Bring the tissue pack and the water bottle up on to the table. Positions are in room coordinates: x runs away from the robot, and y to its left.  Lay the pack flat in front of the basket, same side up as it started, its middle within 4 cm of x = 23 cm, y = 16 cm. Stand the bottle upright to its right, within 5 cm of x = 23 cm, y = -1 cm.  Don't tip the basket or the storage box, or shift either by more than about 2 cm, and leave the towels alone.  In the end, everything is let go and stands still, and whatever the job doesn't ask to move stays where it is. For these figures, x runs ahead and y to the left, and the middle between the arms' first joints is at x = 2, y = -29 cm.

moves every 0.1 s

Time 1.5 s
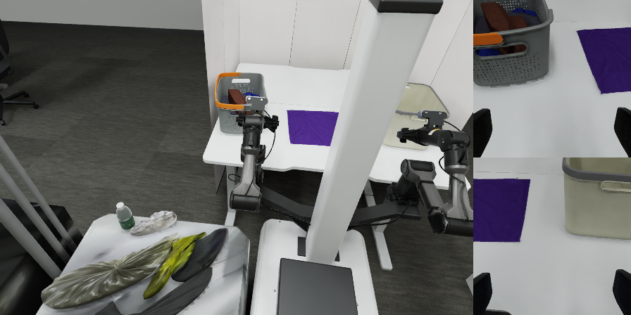C541 R665660468506553585600501493100 L520660492516549586598500482100

L498500504499497500500
L495501507498494500500
L488502516496488501500
L482503524494483501500
L470504532491476500500
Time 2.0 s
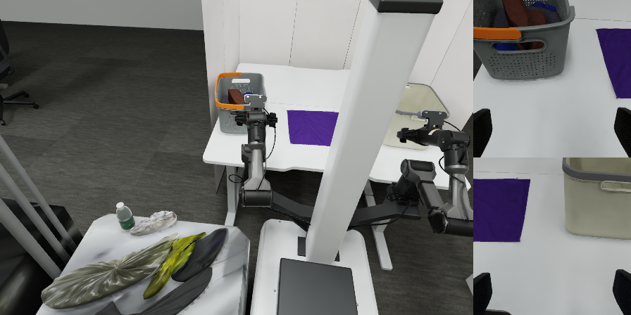C541 R665660468506553585600501493100 L515660496502553585600501497100

L460506537490471499500
L447508538489468498500
L438509536489466498500
L432510530490467496500
L425508524491467496500
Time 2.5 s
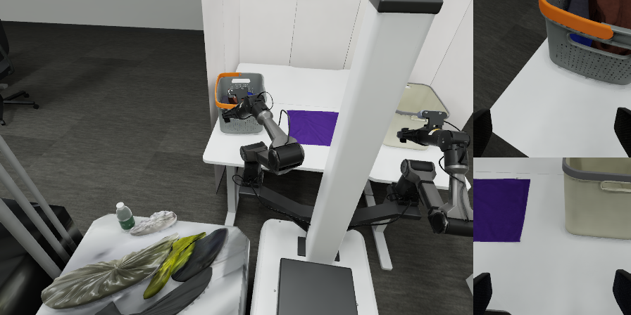C541 R665660468506553585600501493100 L493666508469568566591501542100

L421507516493469495500
L421508512494471495500
L421509504495473494500
L421510499496474494500
L420511491495476494500
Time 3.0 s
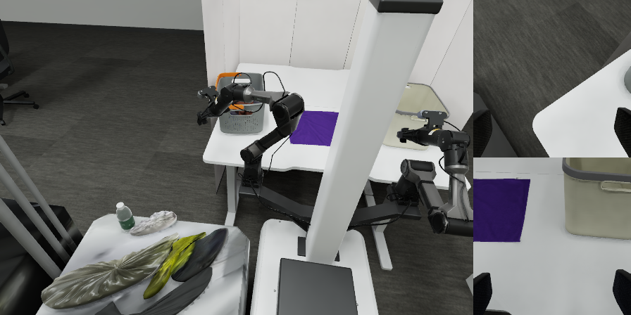C541 R665660468506553585600501493100 L462670510453578541567501574100

L422513487496477494500
L424515481497478494500
L426517476497479494500
L428519470498480494500
L430521465498480494500
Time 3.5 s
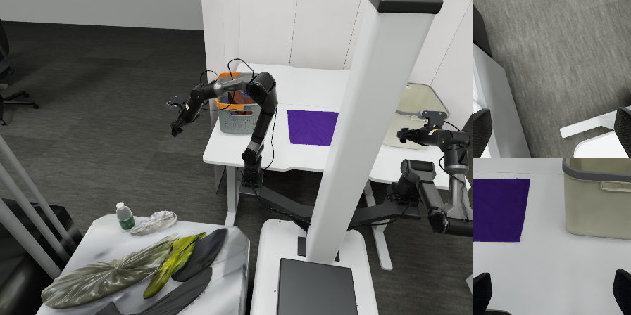C541 R665660468506553585600501493100 L435678501453585522544501590100

L434524460498481495500
L437525457499481494500
L441527453499482494500
L443528450499483494500
L449531446499483494500
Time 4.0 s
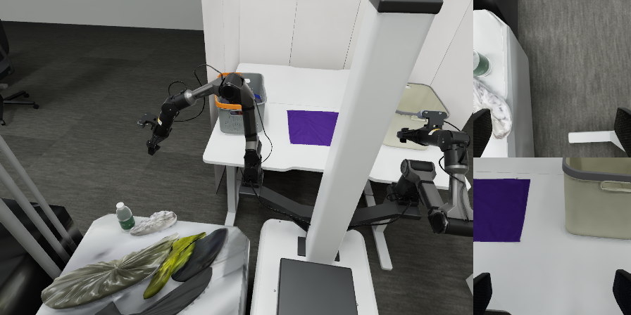C541 R665660468506553585600501493100 L408689481456590507517501598100

L453532444500484493500
L458533441500484493500
L461534439500484493500
L465534440500485494500
L469535441501486494500
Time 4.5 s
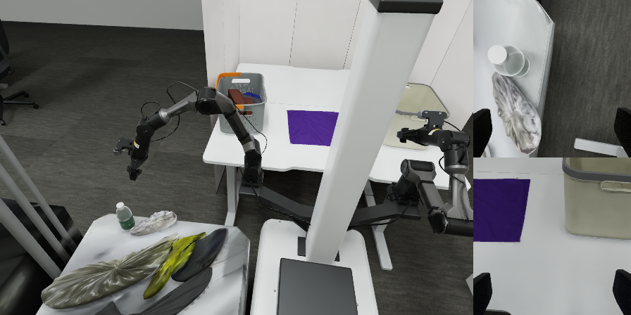C541 R665660468506553585600501493100 L392701460463593499497501600100

L475532446501488494500
L480529450501489494500
L485524459501491495500
L488521466501493496500
L492516476501495497500
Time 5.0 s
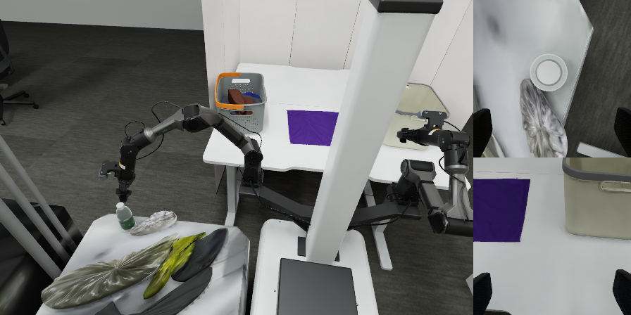C541 R665660468506553585600501493100 L383713440470595494483500598100

L495512482501496498500
L498508490
L499504495
L500503498
L500502499
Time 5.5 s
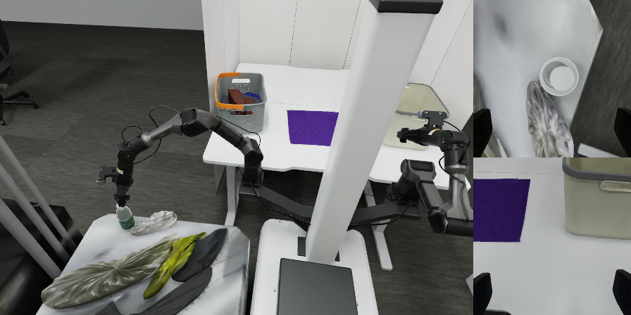C541 R665660468506553585600501493100 L382715436471595494480500598100

L500503499
L500503499
L500503499
L500502499
L500502499
L500502499
L500502499
L500502499
L500502499
L500502499
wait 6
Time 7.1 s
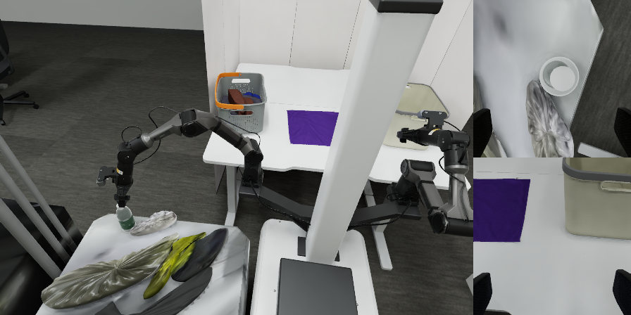C541 R665660468506553585600501493100 L382716436471596494480500598100

hold
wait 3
L497504501500500499466
L495508501500501499466
L489520503500501498480
L485529505500502497500
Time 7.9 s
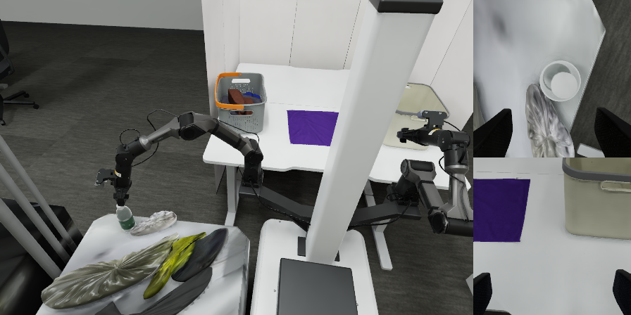C541 R665660468506553585600501493100 L380719436472596494480500598066

L483534506500502496500
L485535506501502495500
L489530507501502495500
L492524506501502495500
L495516505500502497500
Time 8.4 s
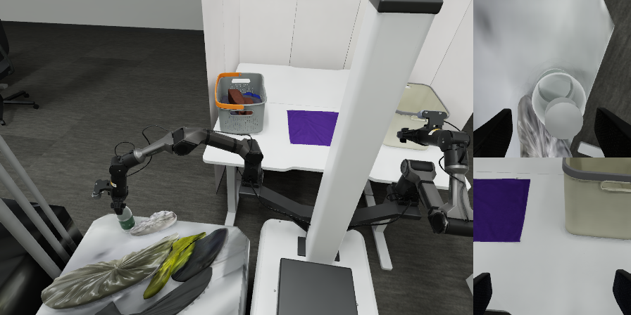C541 R665660468506553585600501493100 L375733436478598496481500598066

L497511504
L498505504
L498501504
L498499503
L498499504
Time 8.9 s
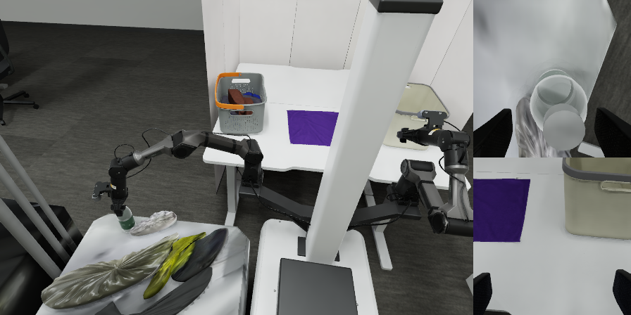C541 R665660468506553585600501493100 L374735436479598496481500598066

L499500504
L500500504
L500500504
L500500504
L500500504
L500500504
L500500504
L500500504
L500500503
hold
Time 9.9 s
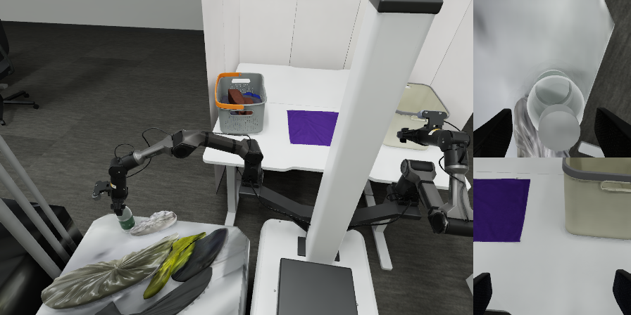C541 R665660468506553585600501493100 L374735437479598496482500598066

hold
hold
hold
L500500500500500499460
L500500500500500499460
L500500500500500499460
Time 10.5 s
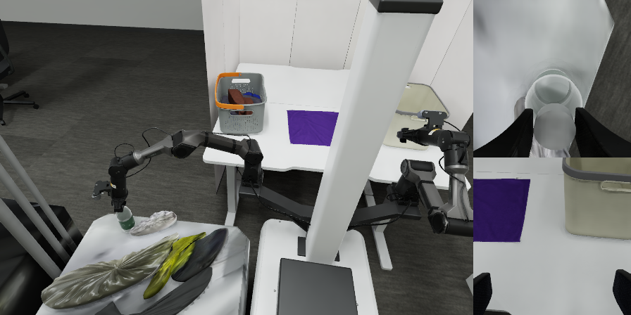C541 R665660468506553585600501493100 L374735437480598496482500598033

L500500500500500500467
L500500500500500500469
L500500499500500500470
L500500499500500500470
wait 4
L500495500
L500491500
L500479501
L500468501
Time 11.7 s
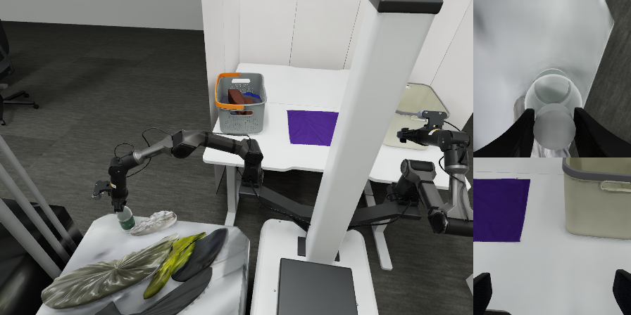C541 R665660468506553585600501493100 L375735437481598496482500598031

L499451503500500502490
L495434504499501505490
L492415507498501509490
L493406512498502511490
L504412526499505510490
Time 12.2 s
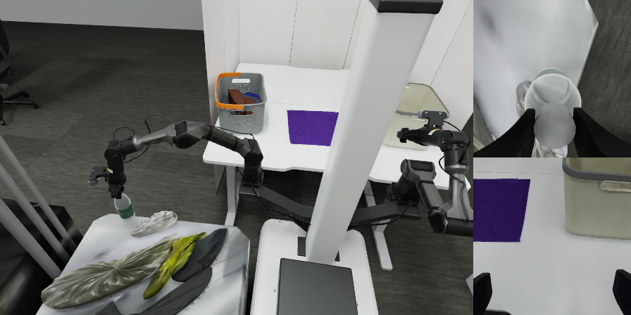C541 R665660468506553585600501493100 L377714440480598496484500599029

L514422539499507508490
L525438550500509506490
L530447555500511505490
L534454556500512506490
L536457555500512506490
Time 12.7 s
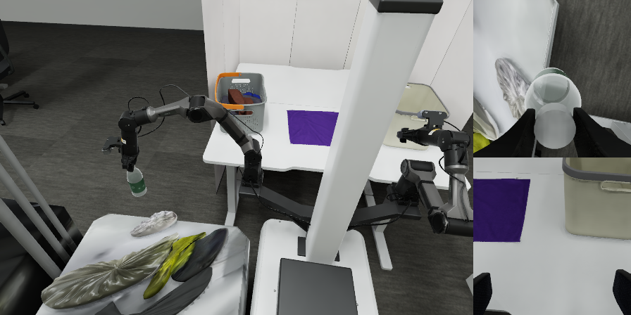C541 R665660468506553585600501493100 L389696458481598499496500600029

L540459552500512506490
L543462550501512506490
L546465548501513505490
L548467546501514505490
L550469545501515505490
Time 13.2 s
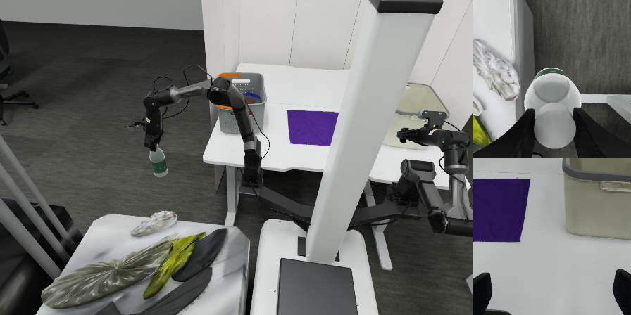C541 R665660468506553585600501493100 L413685480482598502516500599029

L552471545501515505490
L554474544501516504490
L555476543502517504490
L558479541502519503490
L561481539502520503490
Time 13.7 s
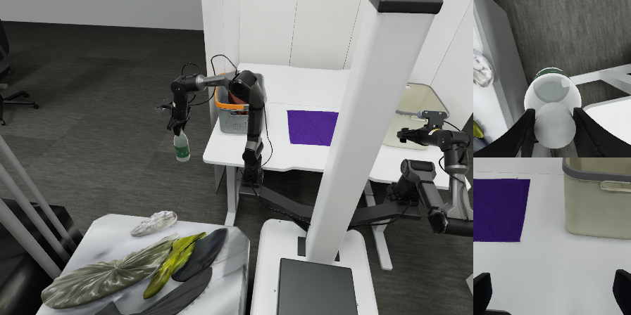C541 R665660468506553585600501493100 L437678497482598507540500592029

L563484537501522502490
L564486536501523502490
L565490534502525502490
L566492533502526502490
L567495529502528502490
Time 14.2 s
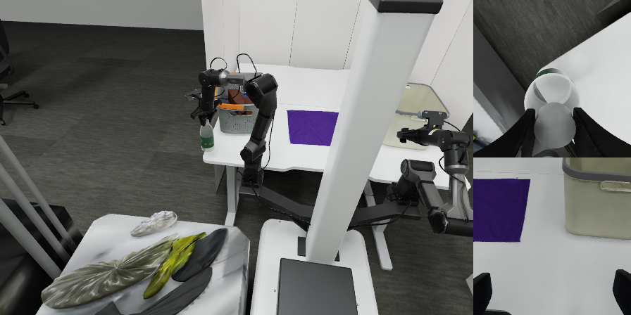C541 R665660468506553585600501493100 L462676510486598512567500574029

L568496526503529502490
L569498521503531502490
L570498517503532502490
L571499513503534502490
L572499509503535501490
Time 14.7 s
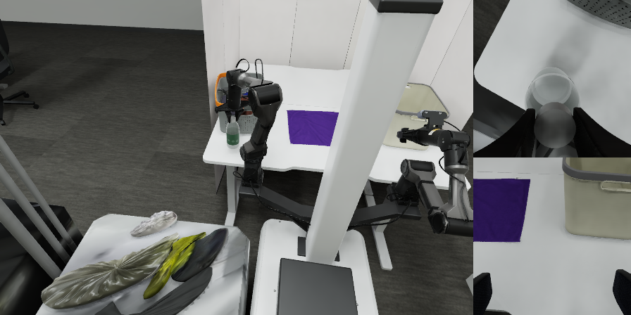C541 R665660468506553585600501493100 L495677517494598518595500532029

L568500505504534501490
L565500503504533500490
L558502501504530500490
L552503501504527500490
L543507500505523500490
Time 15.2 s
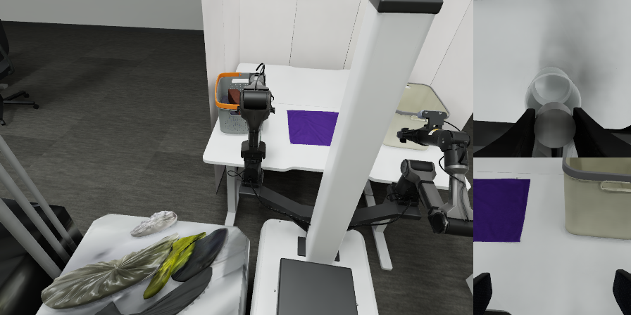C541 R665660468506553585600501493100 L519681516503598517599500487029

L537511499505519499490
L526514500505513499490
L518514502505509499490
L510511505504504499490
L506508507504502499490
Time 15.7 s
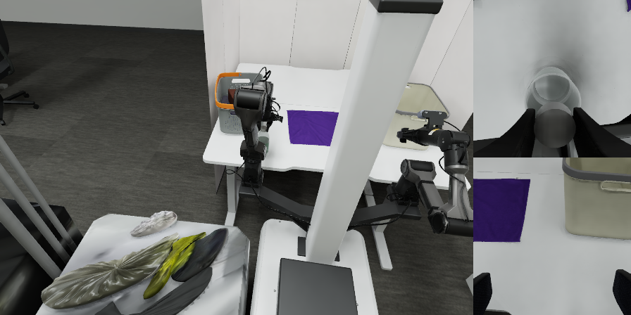C541 R665660468506553585600501493100 L527687513506598518596500471029

L504503508504500499490
L503500508503500499490
L502500506
L502500506
L502500506
L502500506
L502500506
L502500506
L502500505
L502500505502500500540
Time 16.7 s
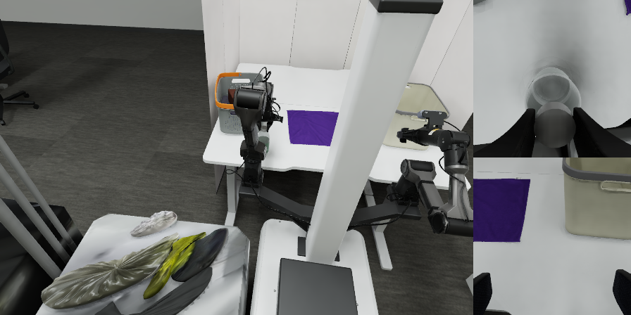C541 R665660468506553585600501493100 L528688514506598520596500471032

L501500504502500500540
L501500503501500500540
L500500499499500500540
L498494496499499500529
L498488496499499500515
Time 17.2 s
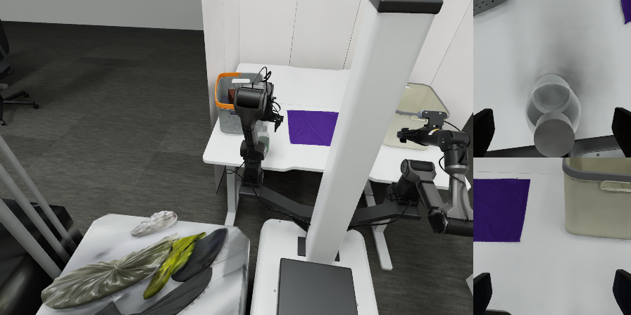C541 R665660468506553585600501493100 L528687516507597523596500471097

L489475497500495500500
L481465498501490500500
L461465501501480500500
L446470503501472500500
L434482500500466500500
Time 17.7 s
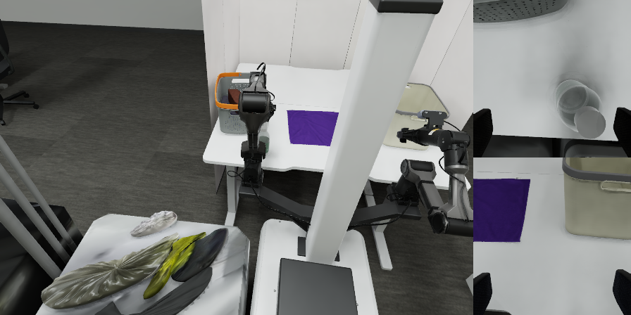C541 R665660468506553585600501493100 L518677519503596527599500489099

L431490497499464500500
L430497492499464500500
L430502488499464499500
L430507484499463499500
L430508483500463499500
